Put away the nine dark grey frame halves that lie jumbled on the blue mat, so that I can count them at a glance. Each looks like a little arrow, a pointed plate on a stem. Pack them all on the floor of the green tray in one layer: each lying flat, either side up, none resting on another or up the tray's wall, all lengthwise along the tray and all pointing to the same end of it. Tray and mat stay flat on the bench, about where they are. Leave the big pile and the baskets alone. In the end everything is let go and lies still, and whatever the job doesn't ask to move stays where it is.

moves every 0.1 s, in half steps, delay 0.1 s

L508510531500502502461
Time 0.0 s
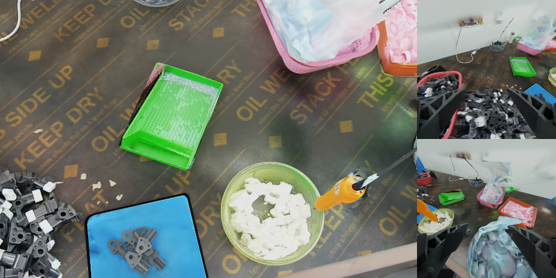C568 R613633307453558567580497559080e603616201 L385635285519559578597502474072e408630176

L517520562498502504461
L541530597493506509474
L557538615491506511493
L579544614488510513500
L591546603486508514500e413454576
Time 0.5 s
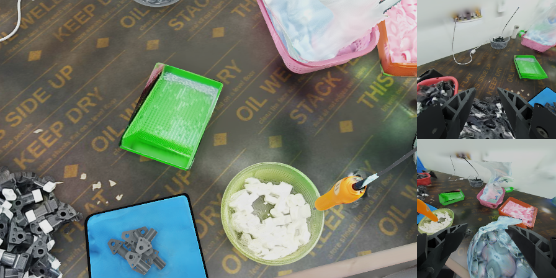C568 R613633307453558567580497559080e603616201 L396643309515566573596509472041e395627189

L607548587484510516500e392400576
L619564570475508521500e385370605
L638578546469508523500e397358643
L650582530465508526500e414198717
L652590496460508532500e473140765
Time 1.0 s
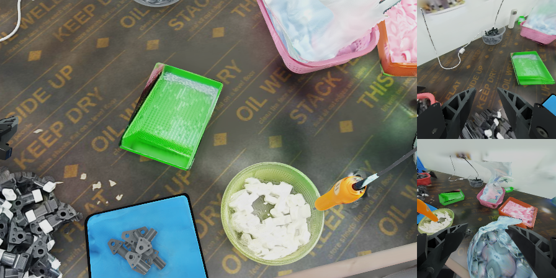C568 R613633307453558567580497559080e603616201 L425651325517575565591513462041e382600218

L630606459453500539500e545172787
L622618424449496542500e602258782
L636614403451500541500e640352768
L639600383456508533500e645434724
L625580382463512522500e630492664
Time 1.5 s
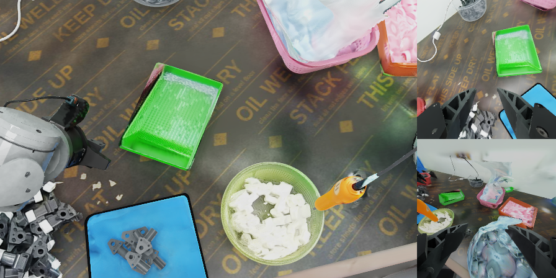C568 R613633307453558567580497559080e603616201 L450670311496592538588522457041e391564259

L593562390470510517500
L577556392474508515500
L563554395477508511500
L552552397477506511500
L535544422483504508500
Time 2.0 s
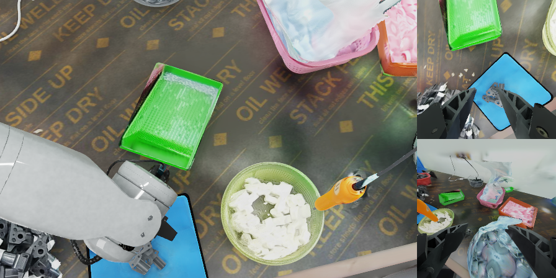C568 R613633307453558567580497559080e603616201 L467684283485597516583522448041e416568285

L525536444487504505500
L509518471494502503500
L505506491e520496504
Le512488501
L498500504
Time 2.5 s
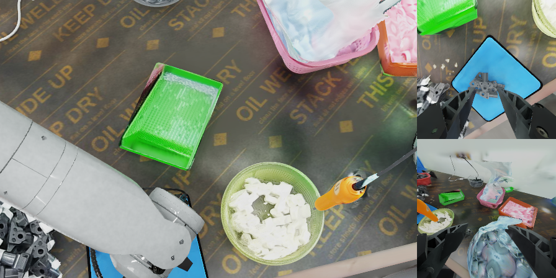C568 R613633307453558567580497559080e603616201 L471688276483598511581520445041e425573290

hold
hold
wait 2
L499518510498500498483
L498536520496498496483
L492544517496498496490
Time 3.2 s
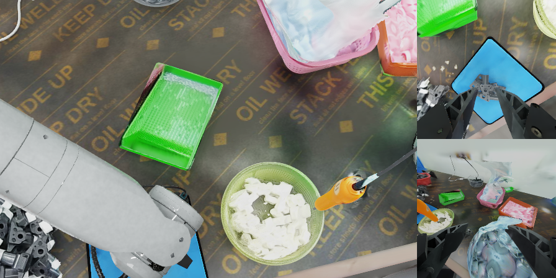C568 R613633307453558567580497559080e603616201 L471693279485598511581518445025e426574290

L491542511e519502506
L492532503e532492506
L491522505
L496510504500500500484
L500504500498500500484e508496501
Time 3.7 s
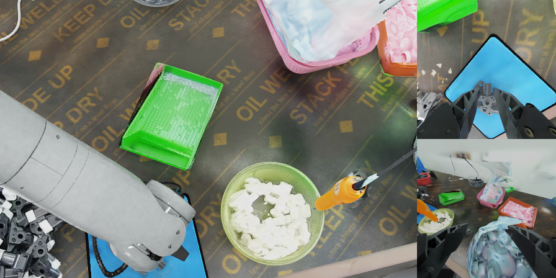C568 R613633307453558567580497559080e603616201 L469698280486599510582517445017e429575291

L500502498500500500491e508494501
L498500502502500500494
L498500500500500500494
L498500500500500500494
L500474500
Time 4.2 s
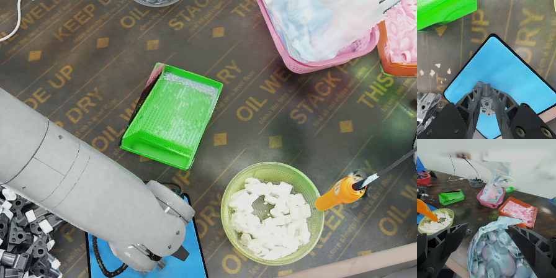C568 R613633307453558567580497559080e603616201 L469699280486599510582517445015e429573290

L500446502
L507434525
L513438544
L512464536
L506486517
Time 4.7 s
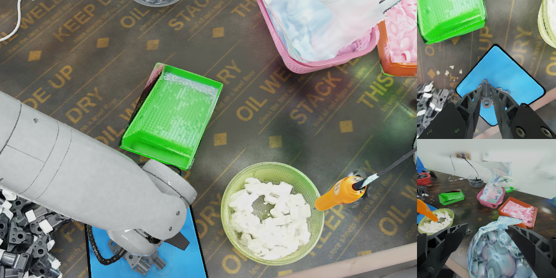C568 R613633307453558567580497559080e603616201 L471686285486599510582517445015e426565287

hold
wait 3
L507492523498498498490
L515486546498496496490
L524480587501488492490
L530480606499484488490
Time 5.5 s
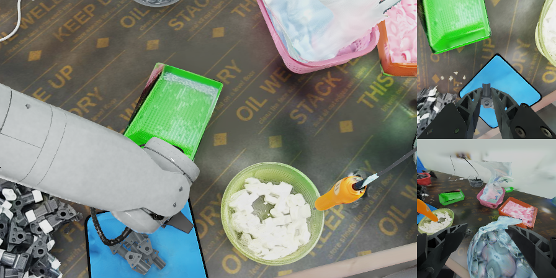C568 R613633307453558567580497559080e603616201 L473684293489599507584514447015e425565287

L532490625500480486490e487526507
L532502623498480486490e498540516
L533522613496480485490
L531534610495482487490
L523538581497488494490
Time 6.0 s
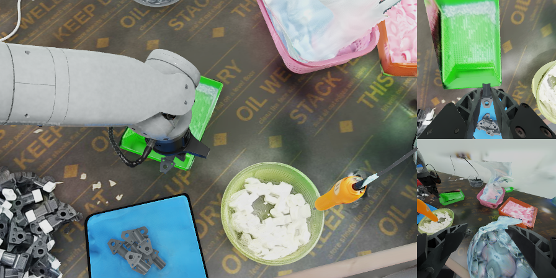C568 R613633307453558567580497559080e603616201 L481686322500600503592501461015e425571289

L514534556500494498490
L509520523
L503510506e514500504
Le510492501
hold
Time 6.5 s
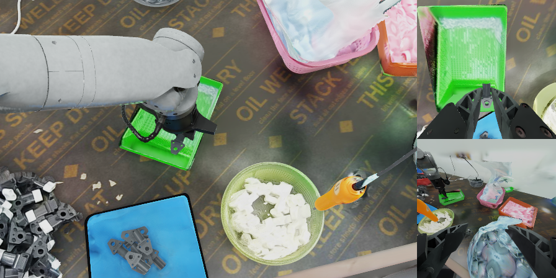C568 R613633307453558567580497559080e603616201 L483690329501600503593500464015e430577292

hold
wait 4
L500522502
L500544504500498500490
L498560498
L500560496e529524509
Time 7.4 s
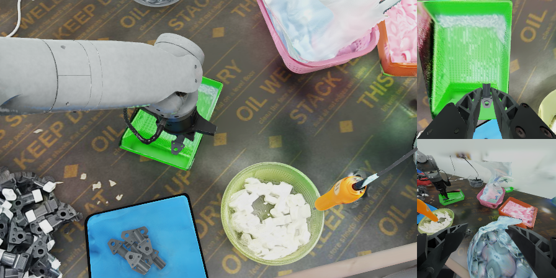C568 R613633307453558567580497559080e603616201 L483698330501600504594500465015e433580293

L500546496e532510506
L494530497
L494514499
L498506498
hold
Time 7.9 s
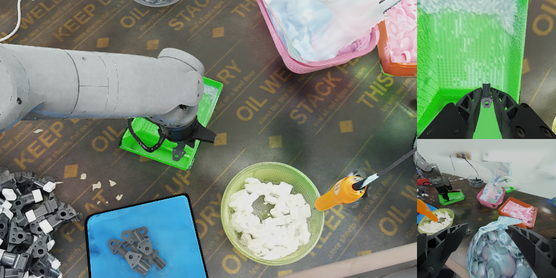C568 R613633307453558567580497559080e603616201 L483703330501600503594500465015e436583294

hold
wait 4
L500500498500500500514
L500500500500500500509
L500480500500500500506
L500460500e507458495
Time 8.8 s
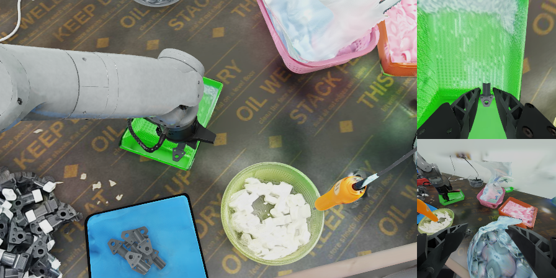C568 R613633307453558567580497559080e603616201 L483702329501600503593500464023e435580293

L497420494500512500500e496424485
L491394487502526502500
L482412448502554500516
L473442408500578500516
L468478379496588502510
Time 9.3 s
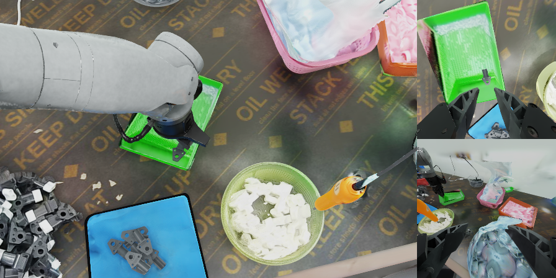C568 R613633307453558567580497559080e603616201 L479684316501600503568502427038e429565288

L473494386498590502500
L473504386496590502500
L471504390496588502500e486468478
L467508387498588502500e500462482
L465510387498590504500
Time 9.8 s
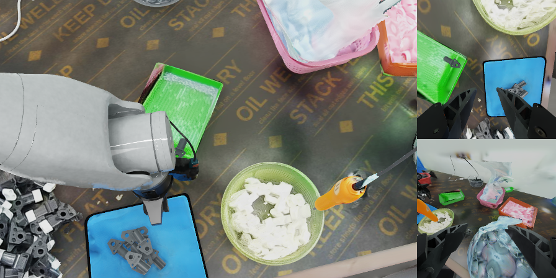C568 R613633307453558567580497559080e603616201 L473685292501600502499502400038e422560284

L464522379496586504500
L462532379498582504500
L467534402496554502500e518518516
L478530429496528502500e506532519
L490518465498510500500
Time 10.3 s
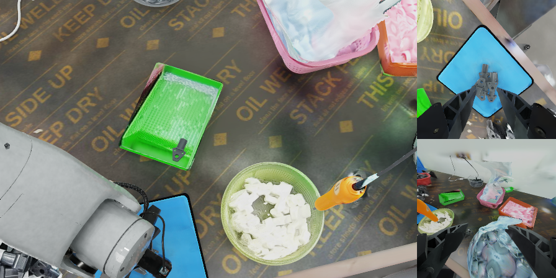C568 R613633307453558567580497559080e603616201 L465692268500600500444500417038e427558284

L498506484
hold
hold
hold
L509522493500498500486
L518542488500498500486
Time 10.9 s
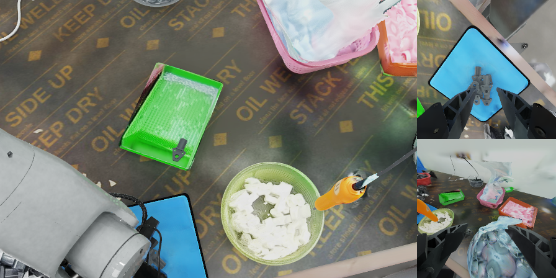C568 R613633307453558567580497559080e603616201 L465694267500600500444500417034e428562286

L514542487498500500491
L507532493
L500516500500500500483
L500506500500500500483
L500502500500500500490
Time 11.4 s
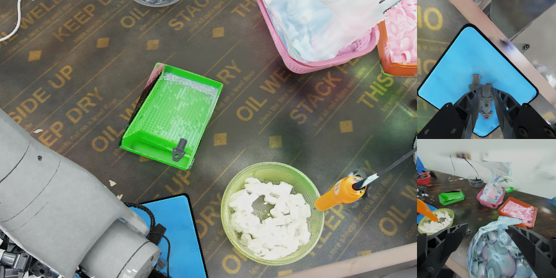C568 R613633307453558567580497559080e603616201 L467700265500600499444500417015e430569290

L500500500500500500494
L500500500500500500494
L500500500500500500494
L500474502
L500446504
L505436529
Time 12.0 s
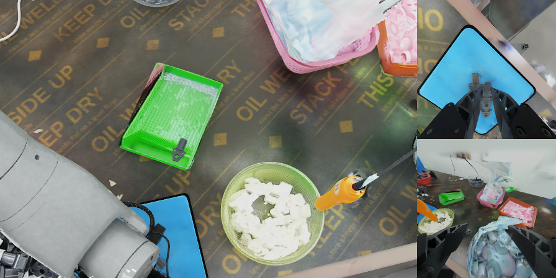C568 R613633307453558567580497559080e603616201 L467694265500600498443498418015e429564287

L507438547
L506462539e481464476
L504486521e485492490
hold
hold
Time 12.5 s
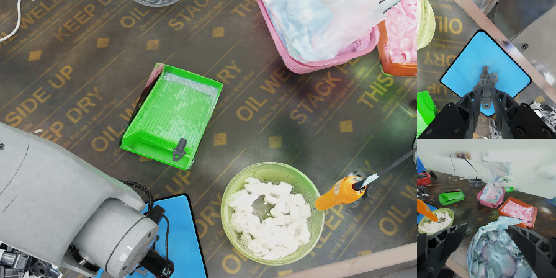C568 R613633307453558567580497559080e603616201 L468688271500600499443499418015e425556283

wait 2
L503492527502482500490
L506484553502466500490
L510480588502440498490
L511478608504420498490
L515482611504412498490
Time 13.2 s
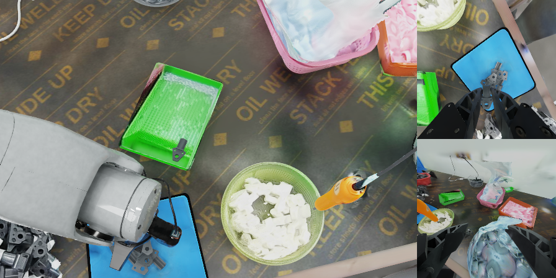C568 R613633307453558567580497559080e603616201 L469684288499600500489500401015e419559282

L516486603502412496490
L515494598502412496490
L513498598504412496490
L513506598502412498490e534510520
L512510600502412498490e550504524
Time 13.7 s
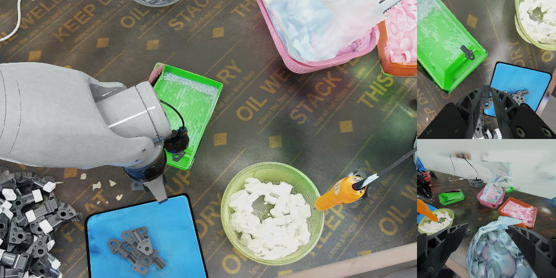C568 R613633307453558567580497559080e603616201 L472683309502600500559499419015e417566284

L507522610504416500490
L505530613502416500490
L504532589502444500490
L502528569504470500490
L500518530500488500490
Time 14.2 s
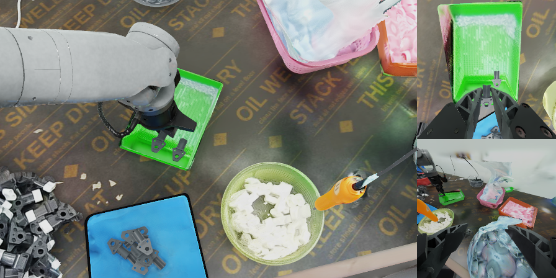C568 R613633307453558567580497559080e603616201 L474689333502600503594500466015e427571290

L499506510
hold
hold
hold
L500524500
L500546500
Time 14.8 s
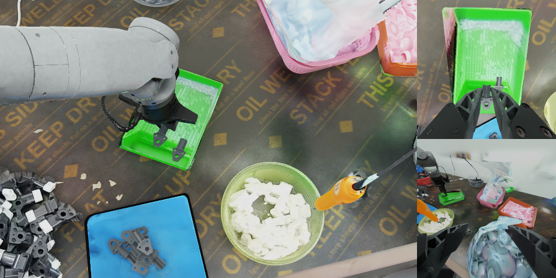C568 R613633307453558567580497559080e603616201 L474692334502600503594500467015e430576291

L500558496
L500558496
L500544498e527514507
L498530498e530502505
L496510502
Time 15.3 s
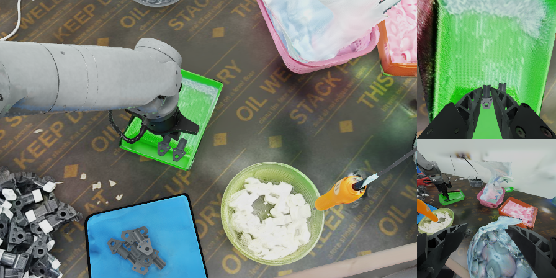C568 R613633307453558567580497559080e603616201 L475703333502600502594499466015e433581293

L496502504
hold
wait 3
L500498502502500500514
L500498502500500500509
L498480500500500500506
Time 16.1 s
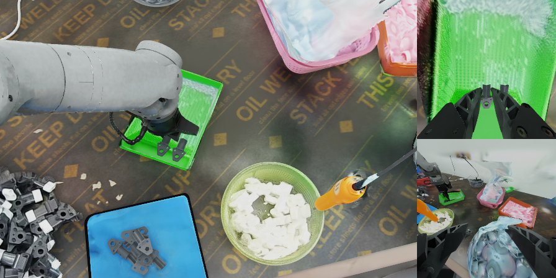C568 R613633307453558567580497559080e603616201 L475703333501600503594500467023e434578293

L500464500e505462495
L499426494500512500500e498434486
L495400489502526502500
L490412463502554502517
L487436436500580502517
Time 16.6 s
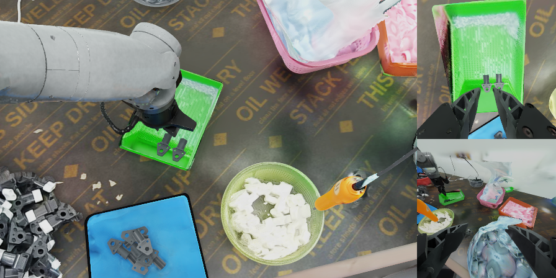C568 R613633307453558567580497559080e603616201 L473686330501600504585502447029e432567289

L488472414498586502510
L489490418498586502500
L490502414496586502500
L487504420498586502500
L483506420498586504500
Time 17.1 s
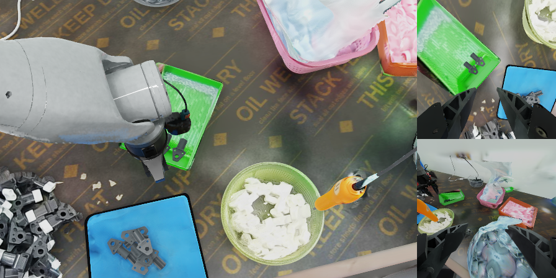C568 R613633307453558567580497559080e603616201 L471684311501600503520502402039e425558284

L481506421498584504500
L481510419498586504500
L482512417498586504500
L480520409498586504500e512490497
L477528407498584504500e514502504
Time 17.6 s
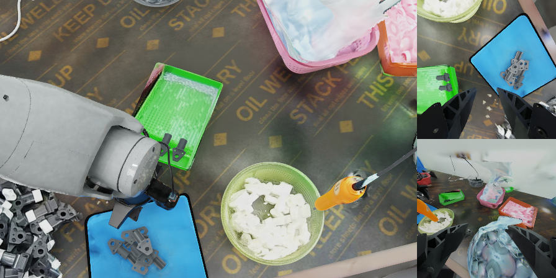C568 R613633307453558567580497559080e603616201 L467687292500600503443502418039e429552282

L484532416494556501500
L486530434496532502500
L494518467498514500500
L498506484
hold
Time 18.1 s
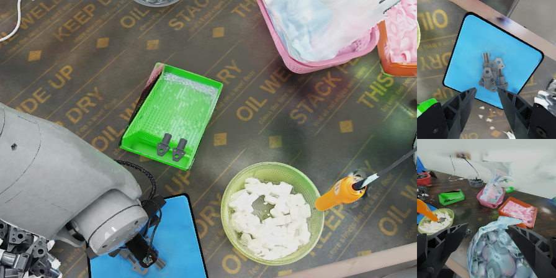C568 R613633307453558567580497559080e603616201 L464692279500600501422500437039e432555284

hold
hold
L495522505500500500485
L488544513498500500485
L489544509498498500491
L494534503
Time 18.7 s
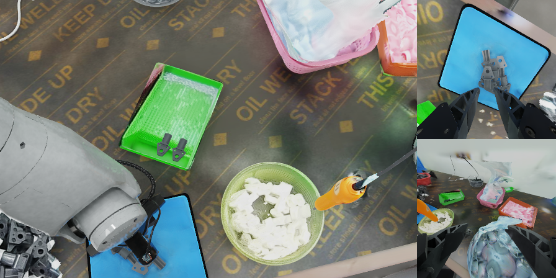C568 R613633307453558567580497559080e603616201 L463699281500600500423500437025e433558286

L498518500500500500483
L498506500500500500483
L500502502500500500490
L500502502500500500494
L500500500500500500494
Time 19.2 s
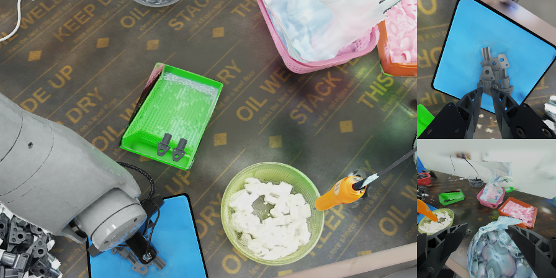C568 R613633307453558567580497559080e603616201 L463700281500600500423500437015e433560286

L498500500500500500494
L500474502
L500446504
L503434529e472446463
L503438547e470452462
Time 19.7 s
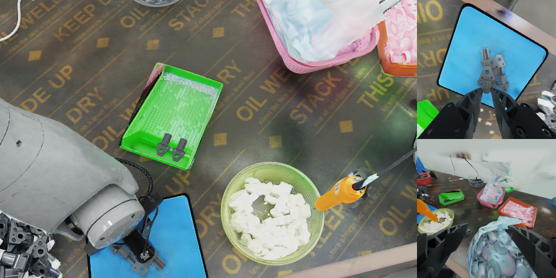C568 R613633307453558567580497559080e603616201 L462692282499600498422498437015e431555284

L504464539
L502486518
hold
hold
L503490529500512500490
L504480555500524500490
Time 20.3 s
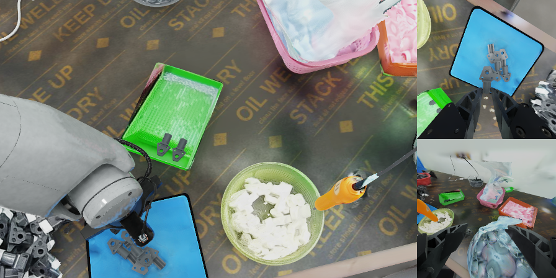C568 R613633307453558567580497559080e603616201 L463687287500600498420499440014e429550280

L506474601504548500490
L505474625504568500490
L504484641504576500490e508522519
L504496641504578500490e500544530
L509518632502572498490
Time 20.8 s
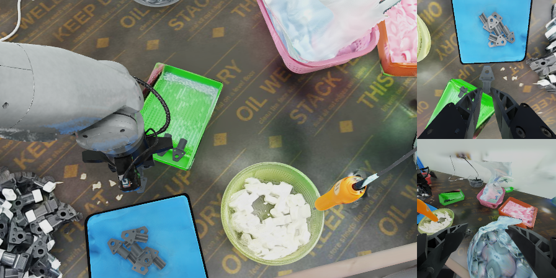C568 R613633307453558567580497559080e603616201 L464683316500600499400500497014e433553282

L511530628500566498490
L509536596500544500490
L508532569502522500490
L506520531500508500490
L505508511e495516505
